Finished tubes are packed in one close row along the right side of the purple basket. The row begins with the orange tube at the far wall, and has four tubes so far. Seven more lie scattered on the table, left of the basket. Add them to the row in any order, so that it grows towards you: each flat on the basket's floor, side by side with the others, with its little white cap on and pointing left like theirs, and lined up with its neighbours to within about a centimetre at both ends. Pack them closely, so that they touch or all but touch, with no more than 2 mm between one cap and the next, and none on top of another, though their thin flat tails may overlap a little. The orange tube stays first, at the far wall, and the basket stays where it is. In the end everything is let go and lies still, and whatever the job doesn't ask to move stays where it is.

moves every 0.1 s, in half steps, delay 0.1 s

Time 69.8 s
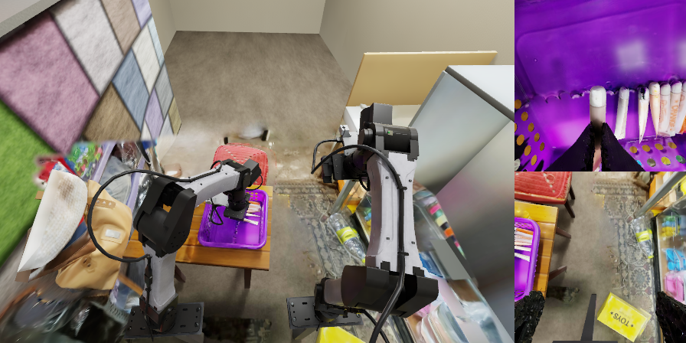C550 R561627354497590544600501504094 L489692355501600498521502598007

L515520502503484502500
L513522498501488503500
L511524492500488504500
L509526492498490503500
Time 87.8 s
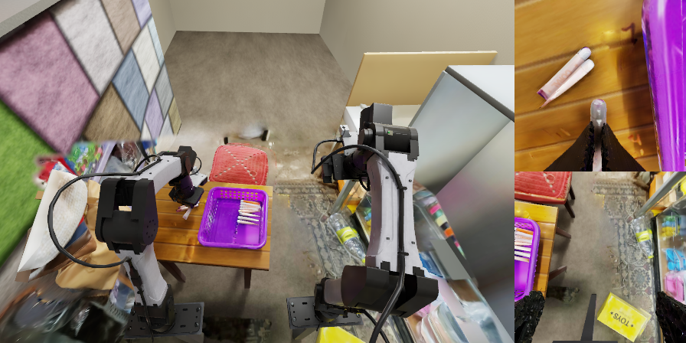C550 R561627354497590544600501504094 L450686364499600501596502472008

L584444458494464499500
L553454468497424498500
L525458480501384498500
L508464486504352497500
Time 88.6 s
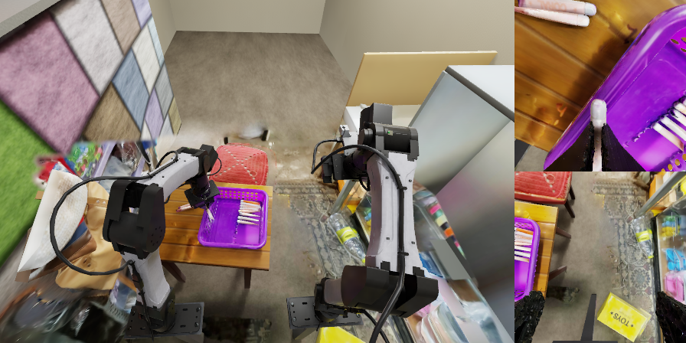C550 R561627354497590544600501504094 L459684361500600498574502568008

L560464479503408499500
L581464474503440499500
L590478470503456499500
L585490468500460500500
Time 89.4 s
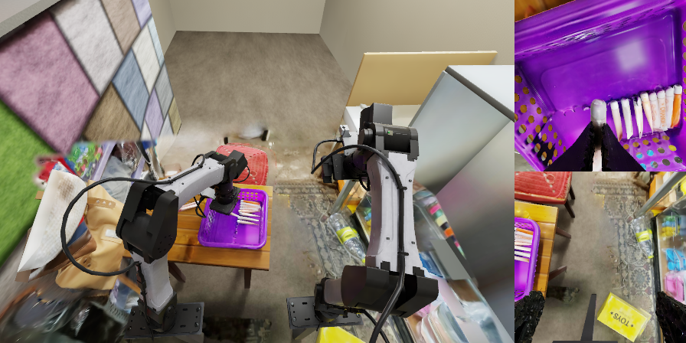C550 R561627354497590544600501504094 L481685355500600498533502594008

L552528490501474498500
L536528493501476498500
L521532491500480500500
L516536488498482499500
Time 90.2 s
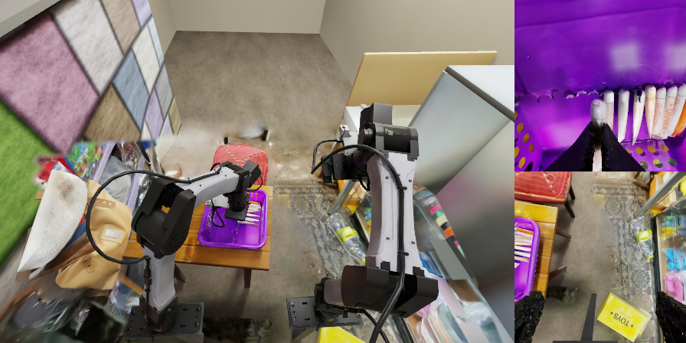C550 R561627354497590544600501504094 L489693355502600501517499599008

L510528483495492502500
L508526482496492503500
L506520481496494503500
L505516480495496502500
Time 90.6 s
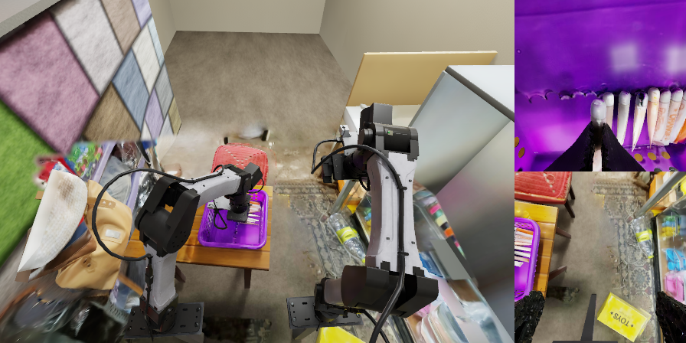C550 R561627354497590544600501504094 L489696356502600501514499599008

L504512481495496502500
L502512480494498503500
L500510479494498503500
L503510479494498503500
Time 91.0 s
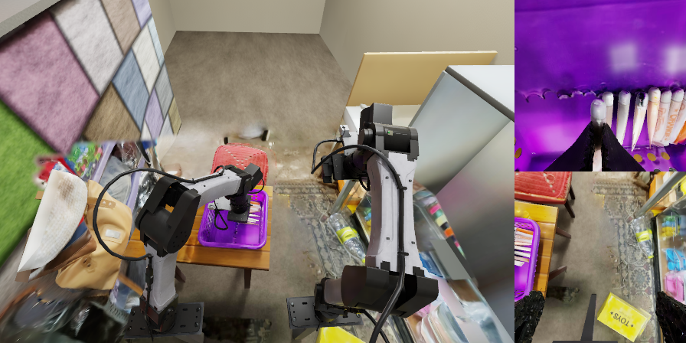C550 R561627354497590544600501504094 L490696356502600501514499599008

L502508480494498503500
L502508480494498503500
L502508480494498503500
L502508480495498502500
L502508480495498502500
L502508480
L501506482
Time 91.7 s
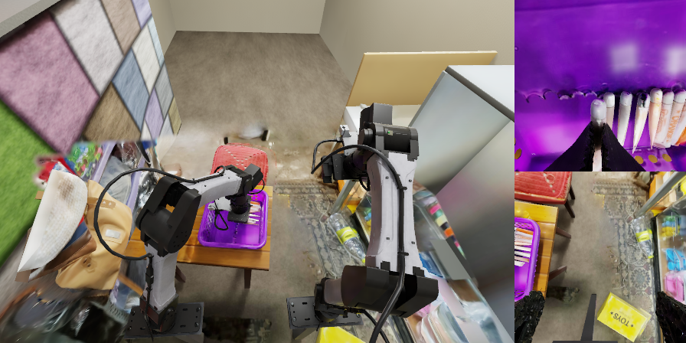C550 R561627354497590544600501504094 L490696355502600501513499599008

L501506482
L502504485
L501504487
L501504487
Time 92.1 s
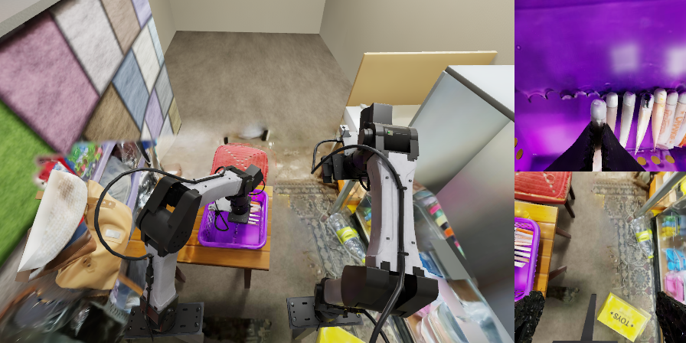C550 R561627354497590544600501504094 L490697355501600500513499599008

L501504487
L501504487
L501504487
L501502489
L500500491
L499500493
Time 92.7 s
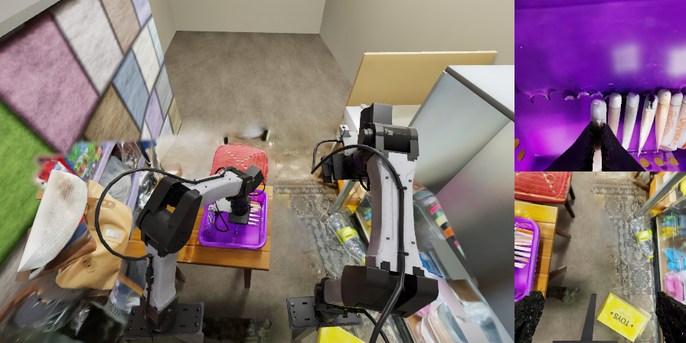C550 R561627354497590544600501504094 L490697354501600500513500599008

L499500493
L500500491
L503506490
L504512489
L504516489
L506520490
L507520492
L506520494
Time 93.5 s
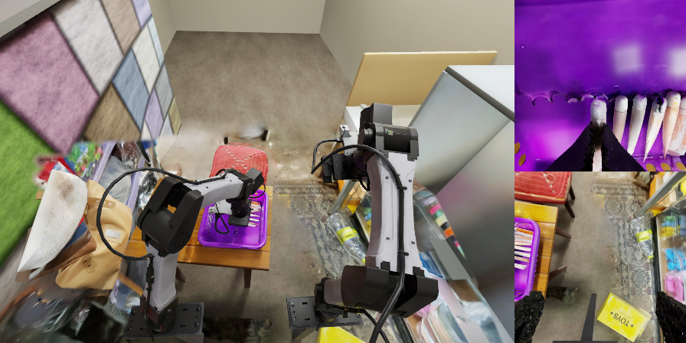C550 R561627354497590544600501504094 L490699353501600499513501599008

L506520497
L506520497
L505522496
L505520496
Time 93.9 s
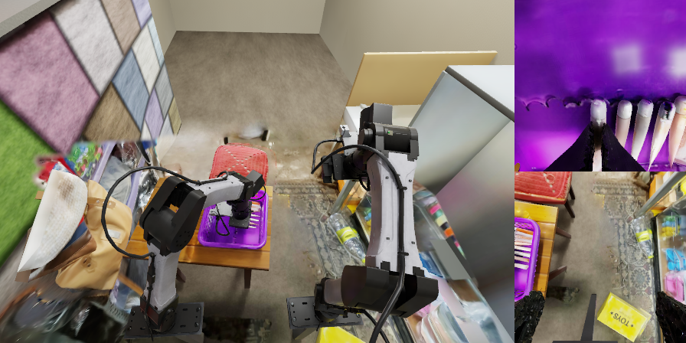C550 R561627354497590544600501504094 L490702352501600499513501599008

L504512497
L504504500
L506500506
L508500509
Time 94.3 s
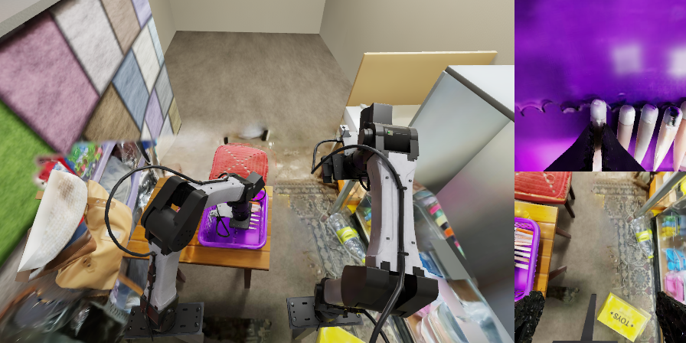C550 R561627354497590544600501504094 L490703352501600499513501599008

L510498515
L512496520
L512496523
L507494516
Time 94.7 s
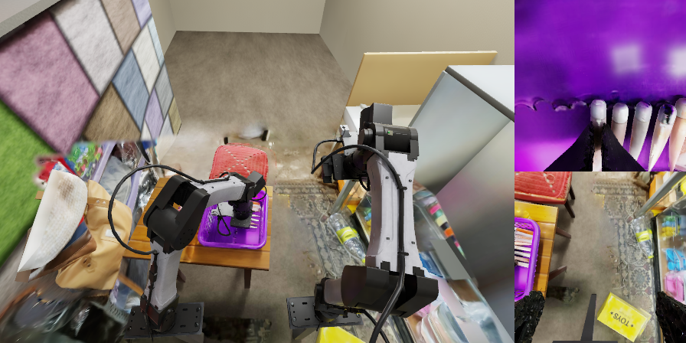C550 R561627354497590544600501504094 L492703355501600500513500599008

L503494511
L500494504
L501494503
L499498502
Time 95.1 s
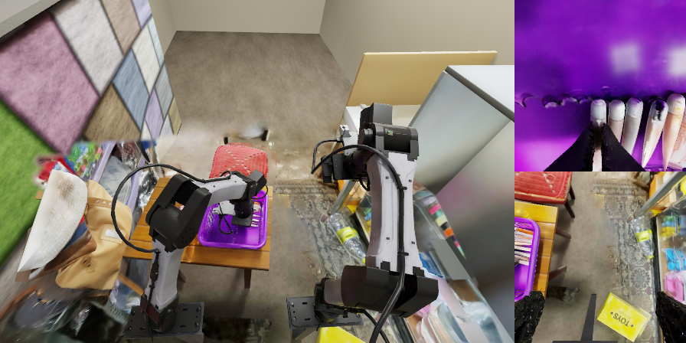C550 R561627354497590544600501504094 L492704355501600500513500599008

L499500502
L499506502
L499512502
L499514502
L499520502
L500500500500500500500
hold
hold
hold
L499500502500500500505
L499500502500500500505
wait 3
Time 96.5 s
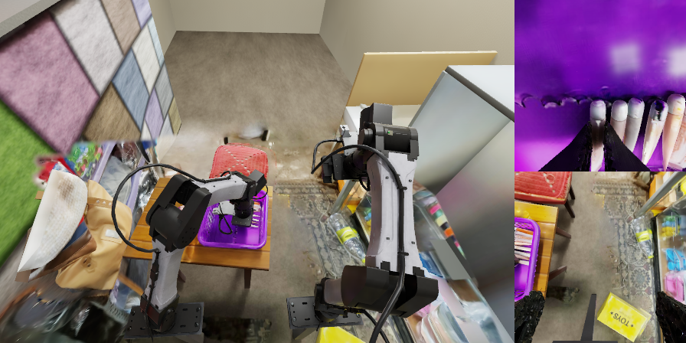C550 R561627354497590544600501504094 L492704355501600500513500599011

hold
L498496499
L500492500
L500482500
L500470500
L492446502501512498505
L484422507504526497505
L461402520505536496505
L437384531508542493500
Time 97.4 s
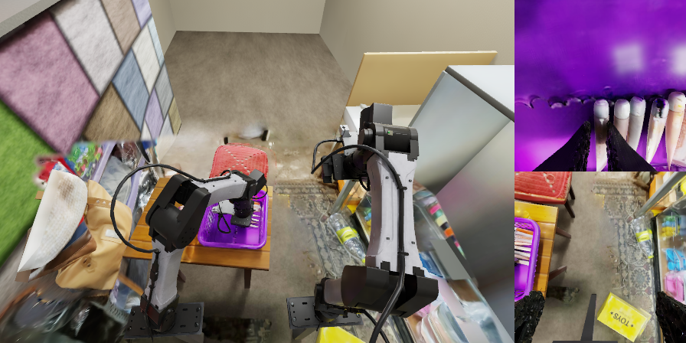C550 R561627354497590544600501504094 L491700355500600498521501598017

L419392537509542492500
L415410532507542492500
L426426525506542494500
L431436525506542494500
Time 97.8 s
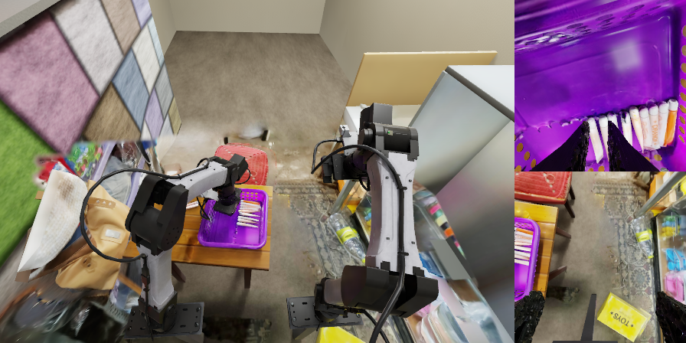C550 R561627354497590544600501504094 L475690362502600501538499593018

L430438527507542492500
L430436530509540492500
L429438533509540492500
L429442533511540492500
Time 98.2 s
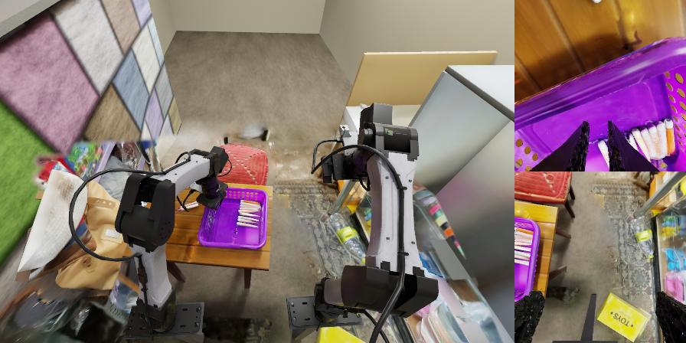C550 R561627354497590544600501504094 L464688366504600500549498587018

L431446532511540492500
L429456533509540492500
L429466533509542492500
L430474534508540493500
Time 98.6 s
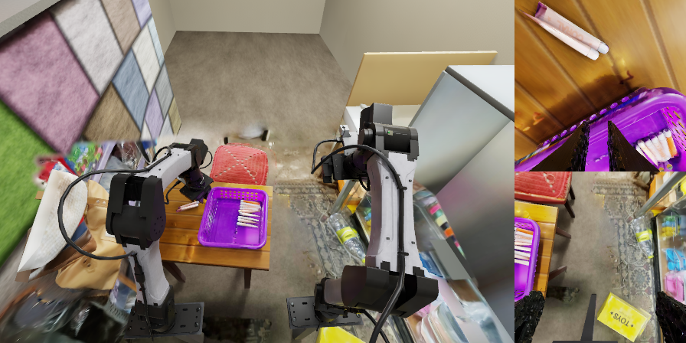C550 R561627354497590544600501504094 L449684372507600504563493577018

L457484519508578498500
L485490510509616500500
L503488502510648503500
L507486504513662505500
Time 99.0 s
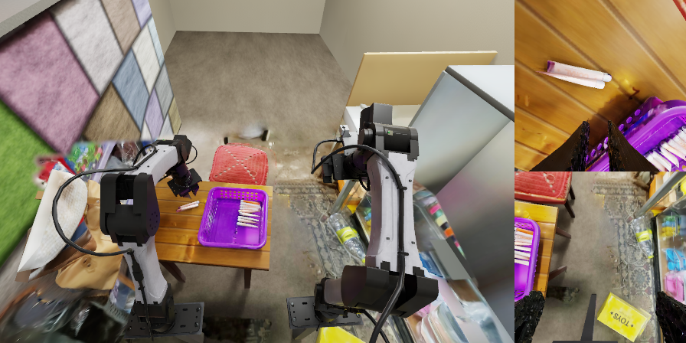C550 R561627354497590544600501504094 L443684374507600503588493546018

L507486504513668505500
L508486507516670504500
L508486507516672504500
L508486507516672504500
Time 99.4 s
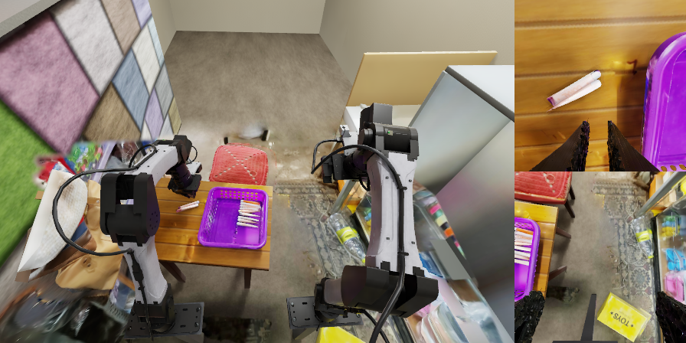C550 R561627354497590544600501504094 L443684373505600503595496469018

L488506514513636501500
L469522522511596497500
L462532527507564495500
L467526530510540494500
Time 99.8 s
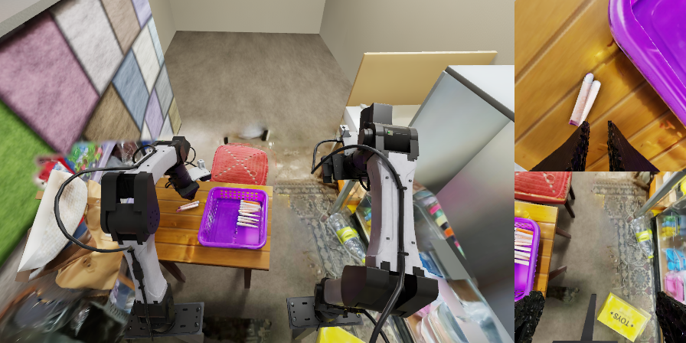C550 R561627354497590544600501504094 L438689374505600501563497422018

L487522527511532492500
L502518524514526492500
L505524519509522492500
L505528512507518492500
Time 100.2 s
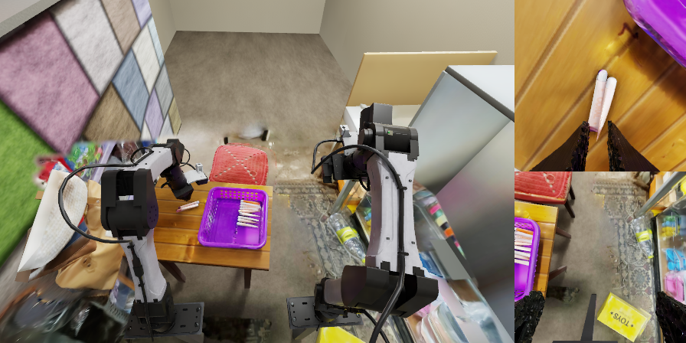C550 R561627354497590544600501504094 L436692376506600503554500416018

L504526509505514491500
L503522506505512491500
L502520508507512492500
L502520508507510492500
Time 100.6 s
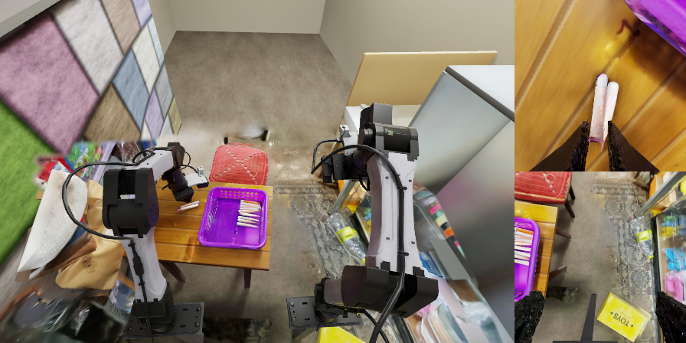C550 R561627354497590544600501504094 L436695377507600504550500413018

L503520506505510491500
L505514507505508491500
L505508507504506493500
L506504506504504493500
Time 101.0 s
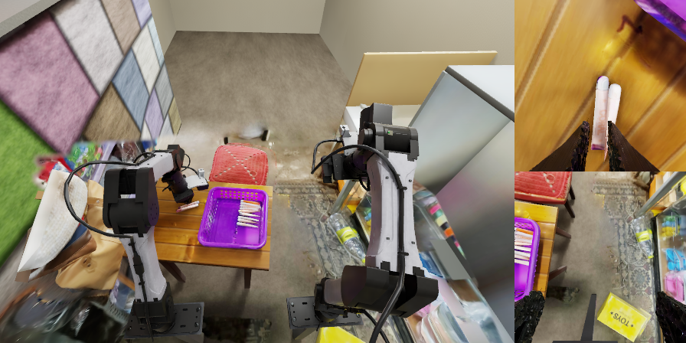C550 R561627354497590544600501504094 L436698377507600504547500412018

L504504505502502492500
L504504505502502492500
L505504503502502492500
L505502503502502492500
L504500505504502493500
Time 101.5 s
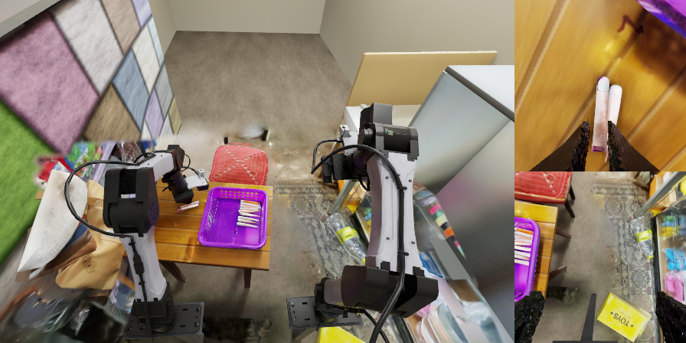C550 R561627354497590544600501504094 L436698377507600504547500411018

L504500505504502493500
L505500503504502493500
L505500503502502492500
L505500503502502492500
L505500503502502492500
L505500503502502492500
L505500503501502494500
L505500503501502494500
L504500505501502494500
L504500505503502495500
L504498505503502495500
L504498505504502493500
L504498505504502493500
L504498505504502493500
L504498505504502493500
L504498505503502495500
L503498502503502495500
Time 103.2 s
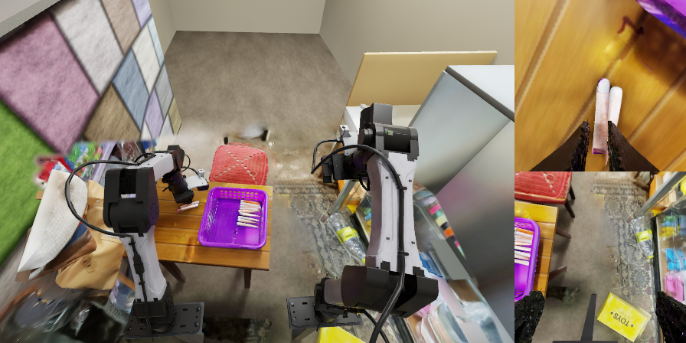C550 R561627354497590544600501504094 L436698377509600505546500411018

L503498502
L503498502
L502496501
L502496501
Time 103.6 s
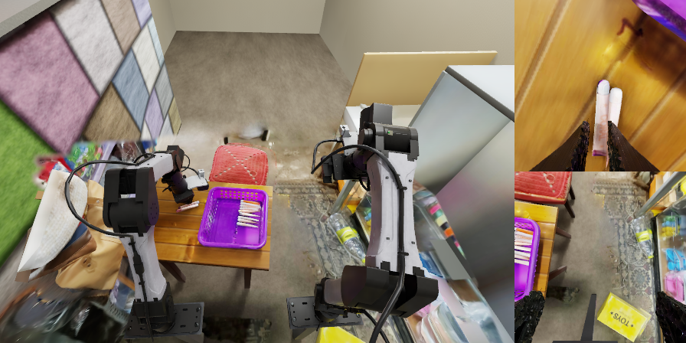C550 R561627354497590544600501504094 L436698377509599505546500411018

L474496490502502497500
L447496477502504497500
L442494477
L437486478504508497500
L439476482508512498500
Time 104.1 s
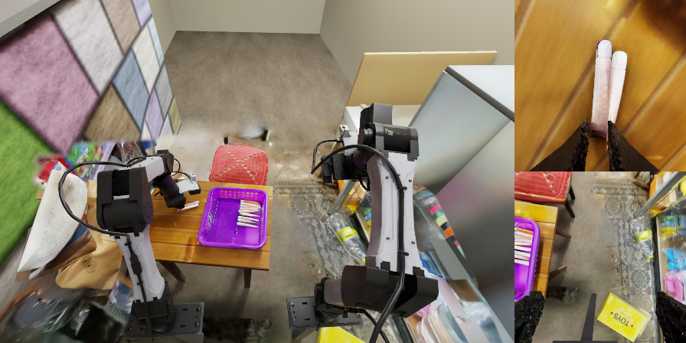C550 R561627354497590544600501504094 L426701373511599502546497411018

L451474481508512498500
L470486488508508498500
L492496498507508499500
L504496505509508500500
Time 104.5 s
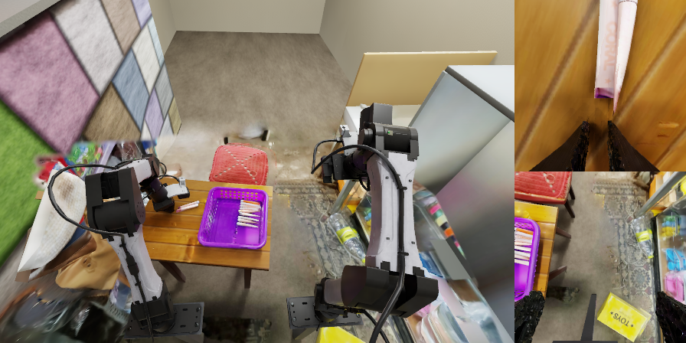C550 R561627354497590544600501504094 L419703369512599501544496411018

L506498510509506500500
L506496510509504500500
L506496510507504499500
L533498519507502499500
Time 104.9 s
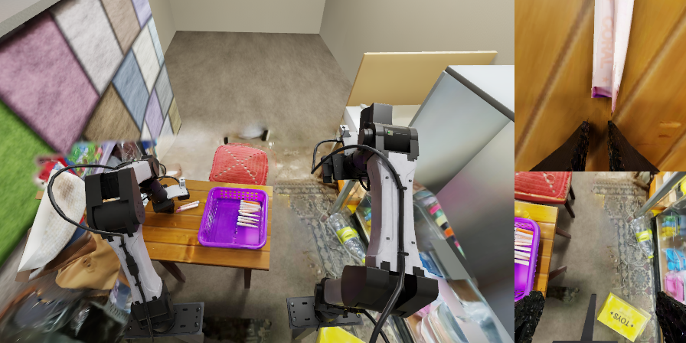C550 R561627354497590544600501504094 L419703369511599502543497410018

L558498528505502498500
L570498535505502498500
L571498533
L555498529
L541496530503494499500
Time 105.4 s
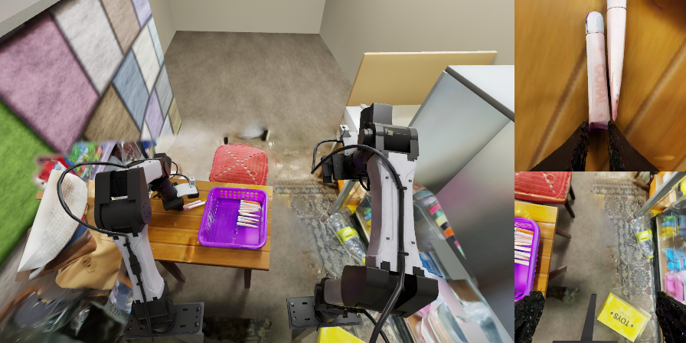C550 R561627354497590544600501504094 L429703373511599504540499408018

L538496531504494497500
L534496529
L531496527
L531496527
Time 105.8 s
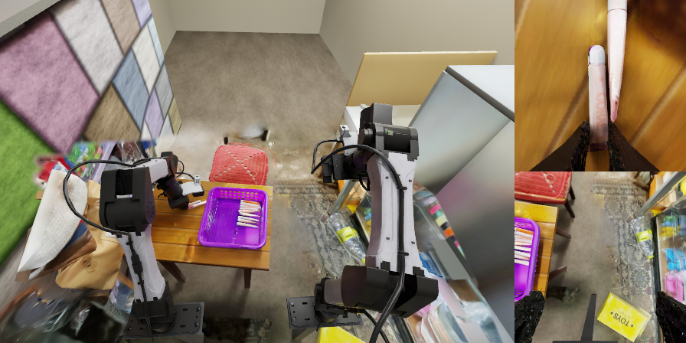C550 R561627354497590544600501504094 L432704375511599504542499409018

L532496525
L532496525
L528496523
L522496522
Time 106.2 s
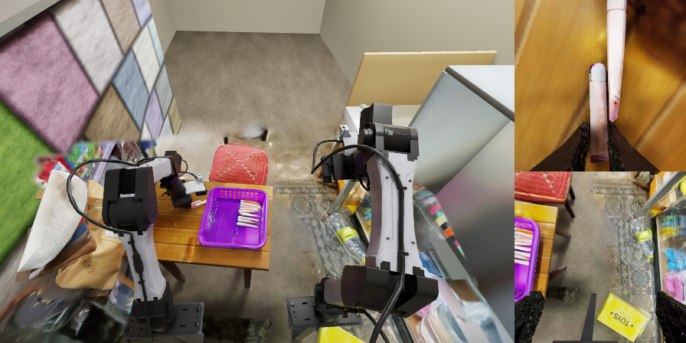C550 R561627354497590544600501504094 L435704376511599504542499409018

L520494518
L518494517
L518496517
L516496516
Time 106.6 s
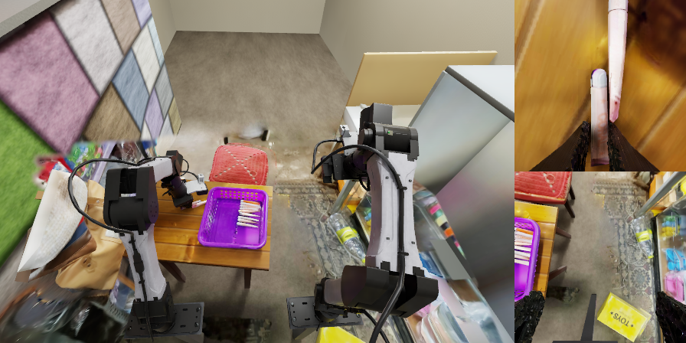C550 R561627354497590544600501504094 L435704376511599504542499409018

L516496516
L516496516
L516494516
L516496516
L514494515
L511494513
L511494513
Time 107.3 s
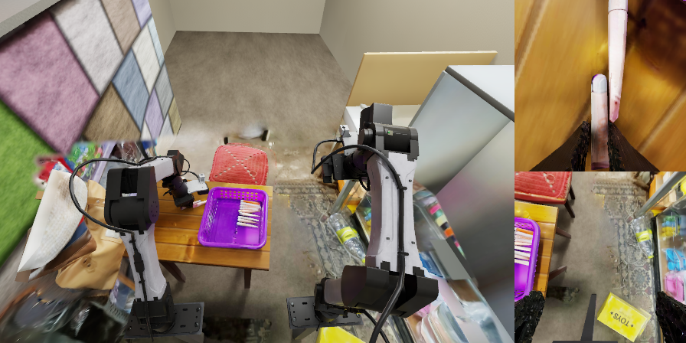C550 R561627354497590544600501504094 L436704377511599504542499409018

L511494513
L509494512
L509494512
L509494512
L509494512
L509494512
L508494511
L505496507
L502496505
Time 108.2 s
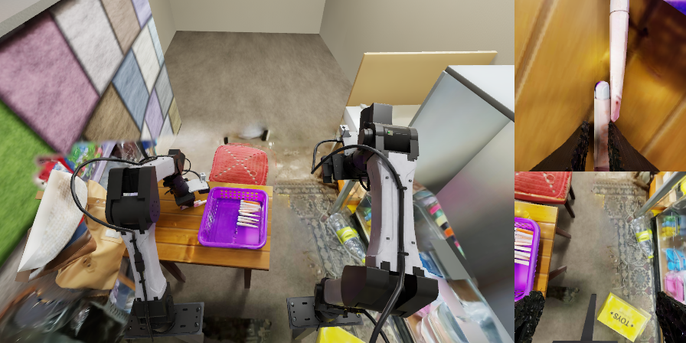C550 R561627354497590544600501504094 L437704378512599505542500409018

L503498504
L503496504
L503496504
L501496503
L501500503500502500488
L502504501500502500488
L500502500500500500494
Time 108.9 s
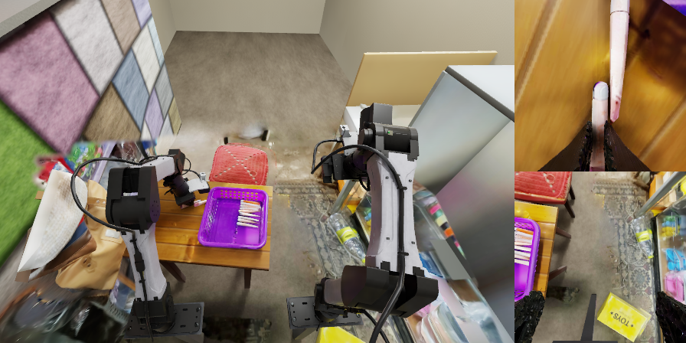C550 R561627354497590544600501504094 L437704378512599505543500410009

hold
L501474498
L501448498
L510410494500486504500
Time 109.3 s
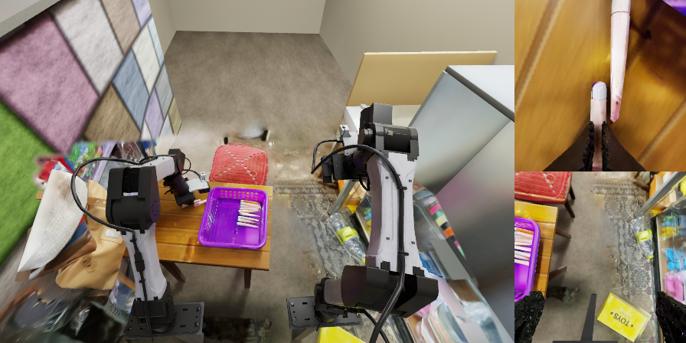C550 R561627354497590544600501504094 L437703379512599506543500409008

L518380485499472506500
L538380464497466510500
L549388454500464512500
L551408446498462515500
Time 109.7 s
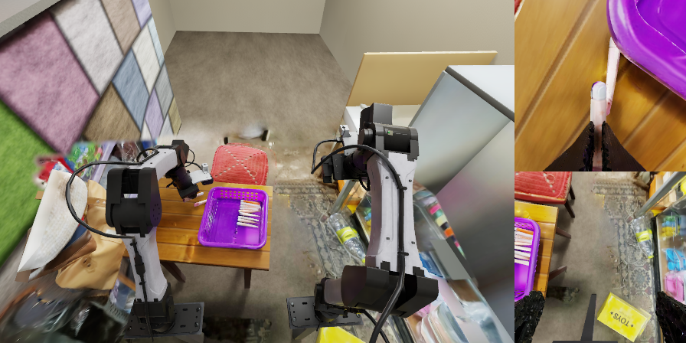C550 R561627354497590544600501504094 L446688378510599508554501416008

L526440455492424509500
L497466461486384504500
L477480471485354498500
L470482476488338498500
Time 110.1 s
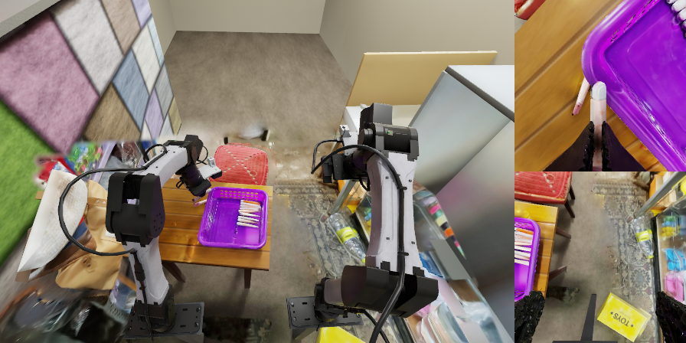C550 R561627354497590544600501504094 L452684375509599506582497443008

L472480480488332498500
L472480480488330498500
L472480480488328498500
L474480481489328496500
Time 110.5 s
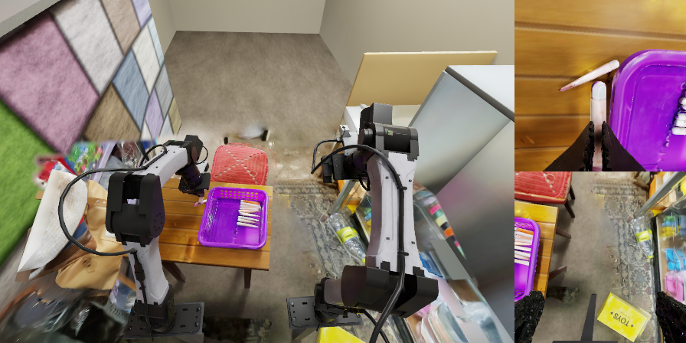C550 R561627354497590544600501504094 L452684375509599505598490519008

L501478466492366502500
L527476453495402509500
L547474441498432515500
L534472452501458514500
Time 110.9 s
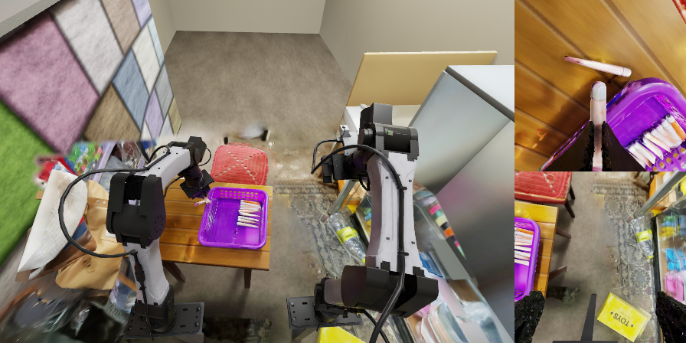C550 R561627354497590544600501504094 L459684371508600504573491568008

L526476455503462515500
L523484451502460517500
L534490443501460519500
L523486455502470517500
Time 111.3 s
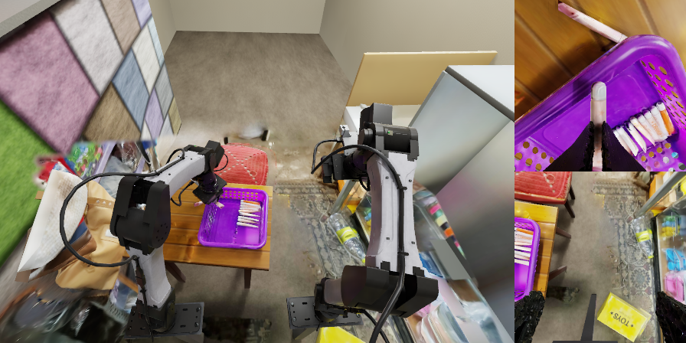C550 R561627354497590544600501504094 L469684366505600504562494578008

L522488457504468518500
L520494456504464518500
L528500449503462520500
L517498457502472517500
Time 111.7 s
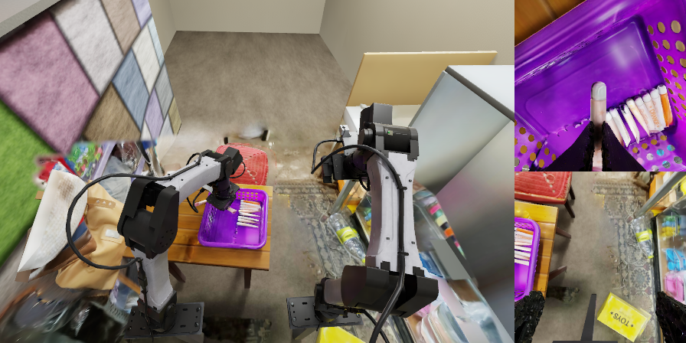C550 R561627354497590544600501504094 L482685359502600504551496586008

L512508459503468520500
L508520461502466522500
L511528460499466522500
L511532460497472521500
